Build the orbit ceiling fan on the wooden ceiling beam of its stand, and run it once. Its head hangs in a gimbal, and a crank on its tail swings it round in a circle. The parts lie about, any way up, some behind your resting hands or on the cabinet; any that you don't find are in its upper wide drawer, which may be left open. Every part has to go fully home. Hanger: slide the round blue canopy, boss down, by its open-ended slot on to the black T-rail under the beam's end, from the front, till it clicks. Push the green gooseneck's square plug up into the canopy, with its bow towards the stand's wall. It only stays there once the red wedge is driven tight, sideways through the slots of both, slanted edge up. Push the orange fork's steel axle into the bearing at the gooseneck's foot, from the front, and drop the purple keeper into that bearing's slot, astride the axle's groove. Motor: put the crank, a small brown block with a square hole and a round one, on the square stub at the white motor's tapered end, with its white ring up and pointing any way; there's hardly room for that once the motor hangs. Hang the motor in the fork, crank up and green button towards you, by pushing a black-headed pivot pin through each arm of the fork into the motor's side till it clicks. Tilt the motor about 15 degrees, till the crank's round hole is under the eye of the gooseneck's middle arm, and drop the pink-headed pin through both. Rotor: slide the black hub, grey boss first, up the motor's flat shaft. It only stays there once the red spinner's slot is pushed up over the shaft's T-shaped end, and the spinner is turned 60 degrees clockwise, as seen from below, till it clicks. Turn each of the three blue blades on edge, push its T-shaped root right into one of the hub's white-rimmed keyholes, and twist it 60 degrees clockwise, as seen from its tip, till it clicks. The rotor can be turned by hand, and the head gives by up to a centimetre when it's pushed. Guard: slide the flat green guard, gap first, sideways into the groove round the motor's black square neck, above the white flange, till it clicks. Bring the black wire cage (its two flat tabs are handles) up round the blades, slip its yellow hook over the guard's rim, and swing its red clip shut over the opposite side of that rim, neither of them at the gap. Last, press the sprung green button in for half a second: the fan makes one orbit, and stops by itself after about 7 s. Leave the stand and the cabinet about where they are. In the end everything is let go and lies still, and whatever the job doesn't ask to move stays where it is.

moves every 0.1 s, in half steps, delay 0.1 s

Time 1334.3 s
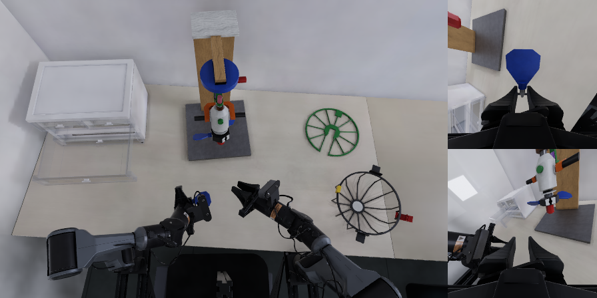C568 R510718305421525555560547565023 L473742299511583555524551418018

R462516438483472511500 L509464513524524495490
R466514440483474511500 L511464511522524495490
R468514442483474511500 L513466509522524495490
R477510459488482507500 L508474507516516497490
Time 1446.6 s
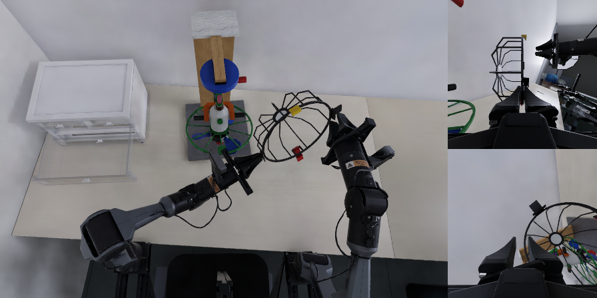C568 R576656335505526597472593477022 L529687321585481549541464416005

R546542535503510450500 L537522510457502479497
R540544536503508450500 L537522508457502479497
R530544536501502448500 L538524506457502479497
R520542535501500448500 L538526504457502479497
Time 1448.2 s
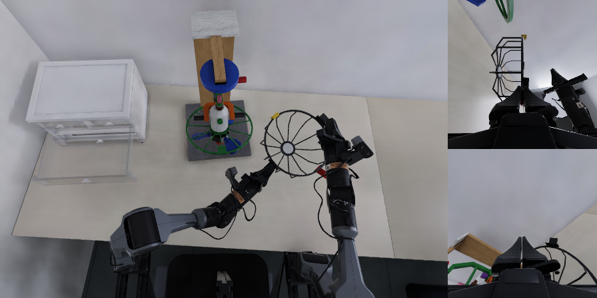C568 R578679345507507600573567490000 L539714321572503569512401493005

R450556503501474460500 L439558488463480486497
R446556499499472460500 L431548488467478486497
R454546499500476472500 L443528490477482487497
R452548497498476474500 L441524492479482487497
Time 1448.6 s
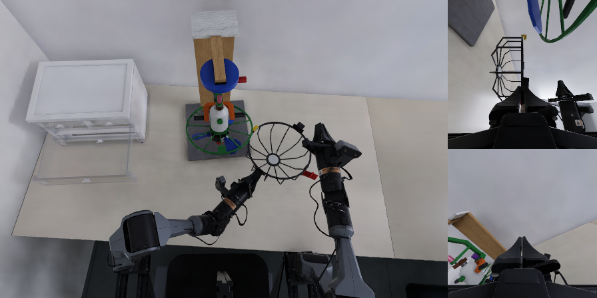C568 R572685345495506600587550501000 L529725319563515576506401514005

R447552493499474476500 L435528490479482489497
R449552493499474478500 L437528490481482489497
R441558486498470474500 L459514493488488493497
R435564480498466472500 L482500495496494494497
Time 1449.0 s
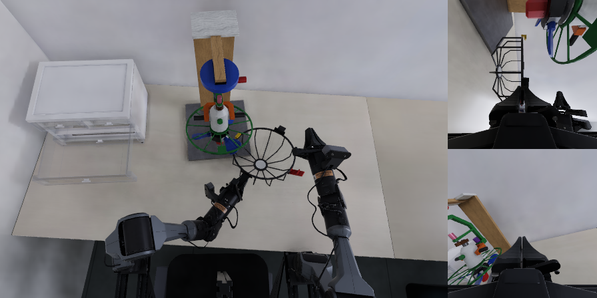C568 R565691343484507598592538512000 L520730318556521580500403526005

R447554483497472480500 L494490496
R444556477497470482500 L498490496
R438558470497468482500 L498490496
R444554471497470486500 L498492496
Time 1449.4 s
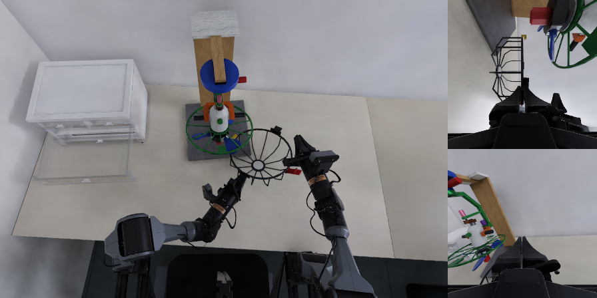C568 R557698339471511595593526526000 L519730318556521580499404527005

R442558468495468486500 L498492496
R442558464495468486500 L498492496
R443558461495468486500 L498492496
R458542473496478492500 L498492496
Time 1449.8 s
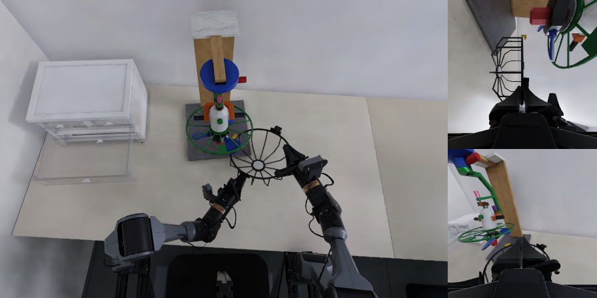C568 R550704335459514590591519538000 L519730318555521580498404526005

R464536474496480496500 L498492496
R466534474496482498500 L500494498
R466536472494482498500
R470534476494482498500
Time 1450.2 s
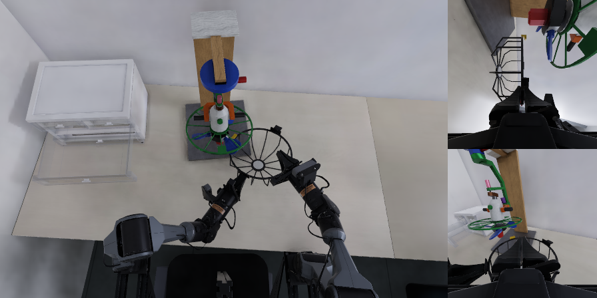C568 R546708331452516586587515546000 L519729318556520581498403526005

R475530480494484498500
R477528479494486500500
R479526481494488502500
R481526481494490502500
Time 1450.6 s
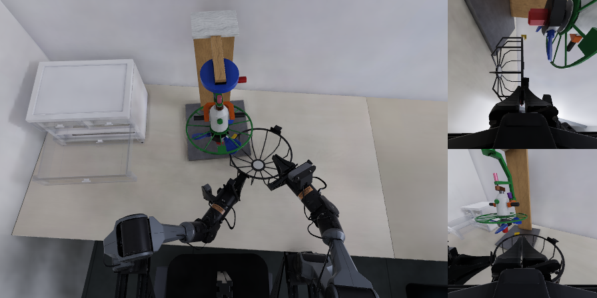C568 R543710328447518582584513552000 L519729318556520581498403526005

R481526481494490500500
R483524485494490500500
R485520487496492502500
R487516489496494504500
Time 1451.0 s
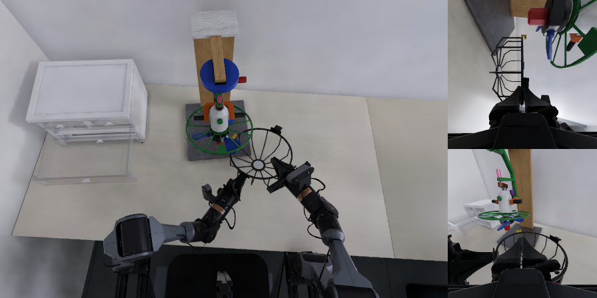C568 R541712327444519581583512554000 L519729318556520580498403526005

R489516491496494504500
R490514495494496504500
R492514495494496504500
R492514495494496504500
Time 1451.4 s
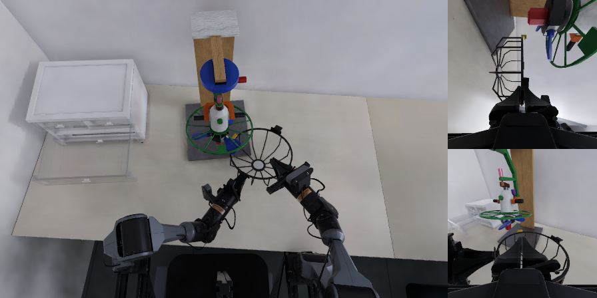C568 R541712327444519580583511555000 L519729318556520580498403526005

R492514495494496504500
R492514495494496504500
R492514495494496504500
R492514495494498504500
R492514495494498504500
R494514494494498504500
R496514496494498504500
R496514496494498504500
R496514496494498504500
R494514496494498504500
R494514496494498504500
R494514496494498504500 L476506505
R496514496494498504500 L452514509
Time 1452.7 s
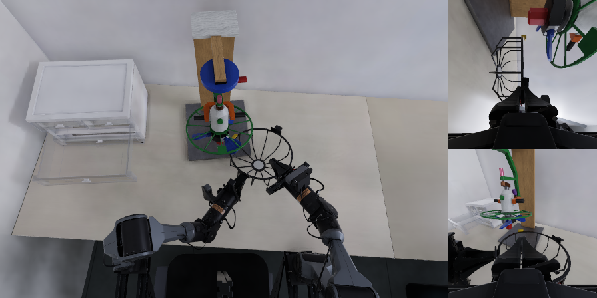C568 R540712326443520580582511556000 L519729317556520580498403525005

R496514496494498504500 L437518512502500500497
R496514496494498504500 L433518516
R494514496494498504500 L435512516
R494514496494498504500 L435506518
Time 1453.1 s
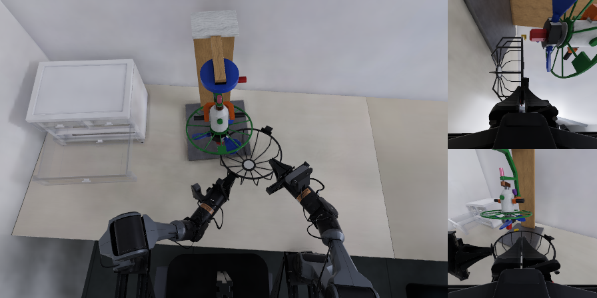C568 R540712326443520580582511556000 L507732319556520580499403525005

R494514496494498504500 L435496520
R496514496494498504500 L437486522
R496514496494498504500 L439480524
R496510496496498504500 L439478524
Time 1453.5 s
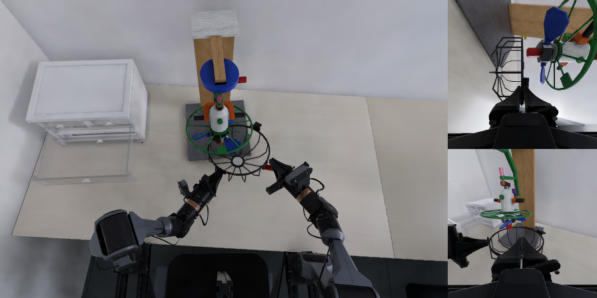C568 R540712326443520580582512556000 L498730322556518581498403524005

R496510494496498504500 L439482524
R494510494496498504500 L439484522
R494510494496498504500 L443484522
R496508494496498504500 L449482519496502504497
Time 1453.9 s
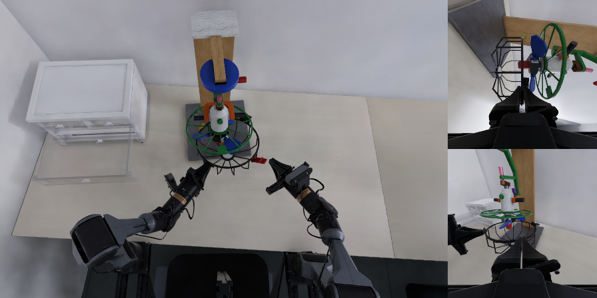C568 R541713326443520580582512556000 L486725327556517581496403523005

R496508496 L467490512
R496508496496498504500 L479490509
R494508494 L483486511
R494508494496498504500 L489480511
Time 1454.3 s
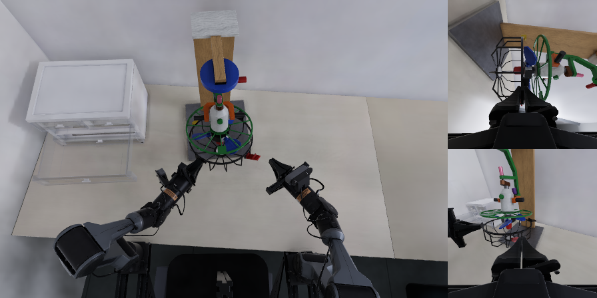C568 R541713326443520580582512556000 L481722329557518580498403523005

R496508496496498504500 L495472512
R496508496 L499466514
R496508496 L499464516
R494508494496498504500 L501476514
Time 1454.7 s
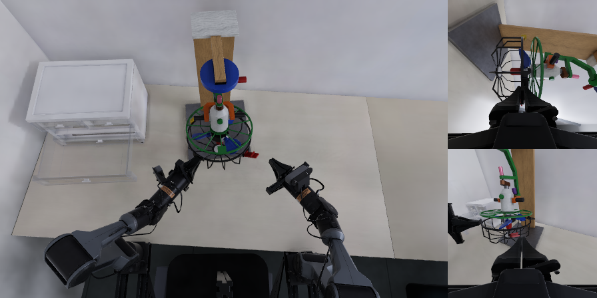C568 R541713326443520580582512556000 L480717330557519580498403524005

R494508494496498504500 L501486510
R496508496 L500494508
R496508496 L500496508
R496508496 L500494508
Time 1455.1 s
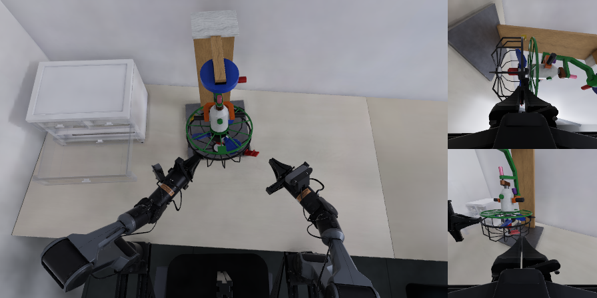C568 R541713326443520580582512556000 L480716330557519580499403525005

R496508496 L500494508
R496508496 L500494508
R496508496496498504500 L502494506
R494508494496498504500 L500494508
R494508494496498504500 L500494508
R494508494 L502494508
R496508496 L502494506
R496508496 L502494506
R496508496 L495488508496498500497
R496508496 L489482511492500502497
R496508496 L487478513490500505497
R496508496 L489478511490500505497
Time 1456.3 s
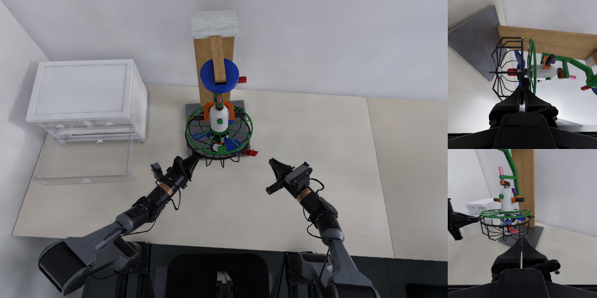C568 R540713326443520580582512556000 L479714331557521579500403526005

R496504496 L493480510492500502497
L497482510
L501484512
L501484514
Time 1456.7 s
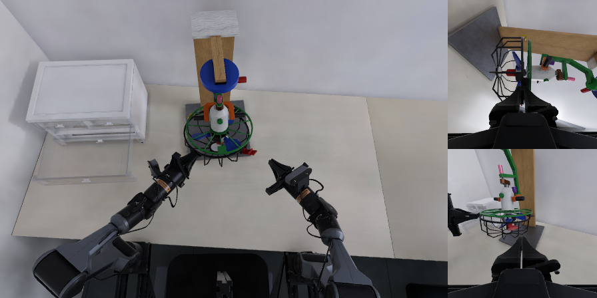C568 R540714326443521579582513556000 L478712331558525578502404530005

L503486516
L507490520
L505494516
L503500514
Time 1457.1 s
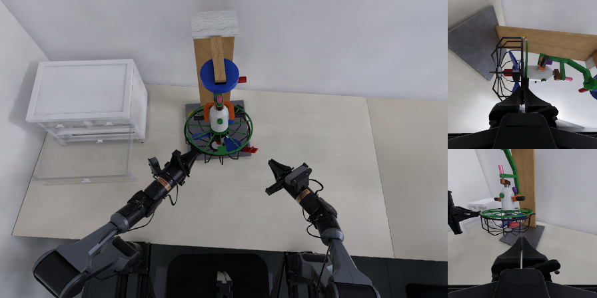C568 R540714326442520579582514556000 L479710333558524578501404529005

L501502510
L501502510
L501502510
L501502510
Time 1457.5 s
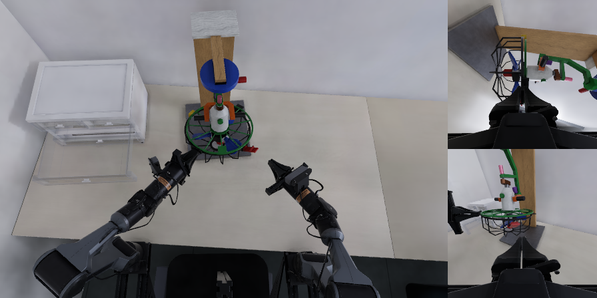C568 R540714326442520579582514556000 L479710333558524578501404529005

L501502510
L501502510
L501502510
L501502510
L501502510
L501502510
L501502510
L503502514
L503502518500498498497
L503500512506498496497
L502496508512498493497
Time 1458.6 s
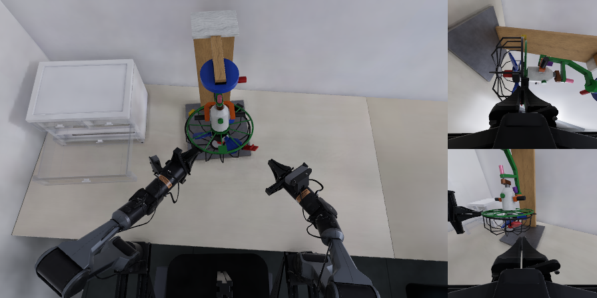C568 R540714326442520579582514556000 L479710335557524578501404529005

L502494504510498493497
L500498502506498496497
hold
hold
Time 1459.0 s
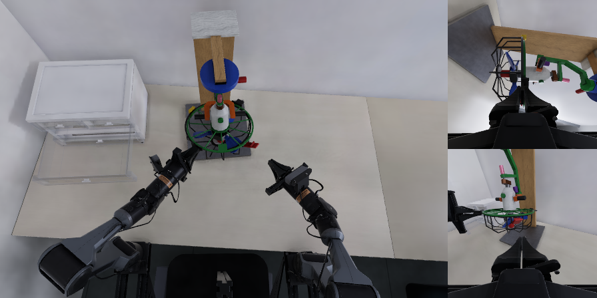C568 R540714326442520579582514556000 L479709335557520580498403525005

hold
hold
hold
hold
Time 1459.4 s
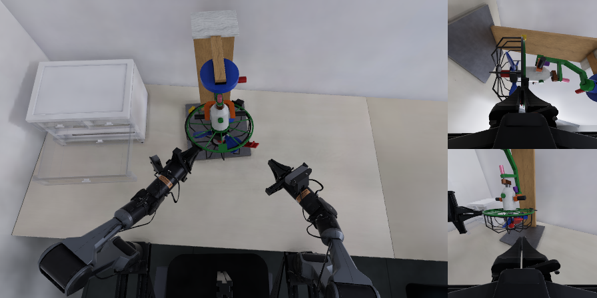C568 R540714326442520579582514556000 L479709335557519580498403525005

hold
hold
L504498496
L507498490
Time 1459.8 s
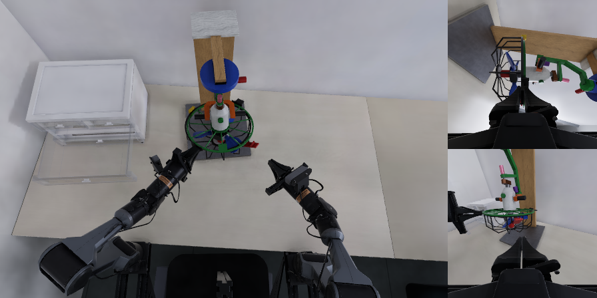C568 R540714326442520579582514556000 L479710335557519580497403525005

L509496487
L509496485
L509494483
L509492481
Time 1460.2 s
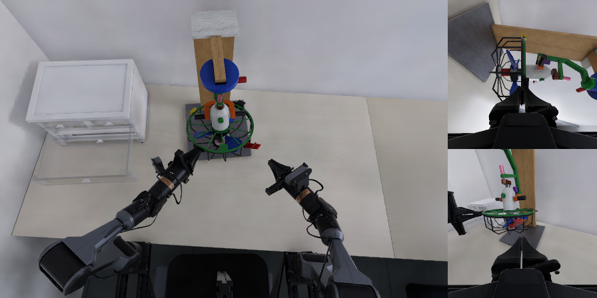C568 R540714326442520579582514556000 L481710334557519580497403525005

L507494486
L501496490
L502496494
L502496494
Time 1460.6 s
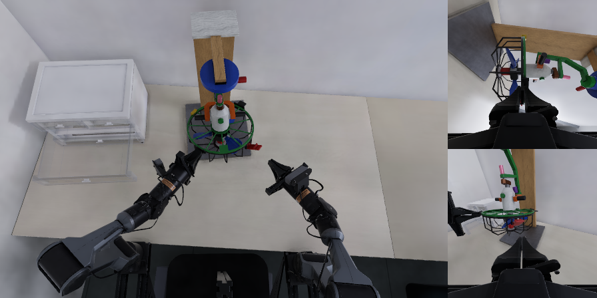C568 R540714326442520579582514556000 L482709333556519580497403525005

L502496494
L502496494
L502494494
L502494494
L502496494
L502496494
L502494494
L500494494
L500494494
R491504513 L500494494
R480506527 L502492494500502498497
R474506538 L502494494
R475504546 L502496496
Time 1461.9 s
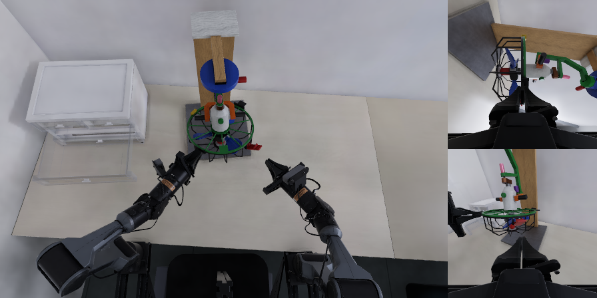C568 R536715328441520578581516557000 L482709332556519580497403525005

R477500546504502496500 L502496496
R479498543504502496500 L502494496
R484488537504502496500 L502494496
R488478531 L502494496
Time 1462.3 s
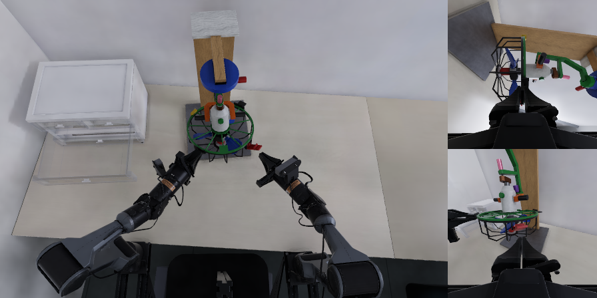C568 R532715334441520578581516557000 L482709332556519580497403525005

R490474527 L502496496
R490472525 L502494496
R487474523 L502494496
R483474523 L502494496
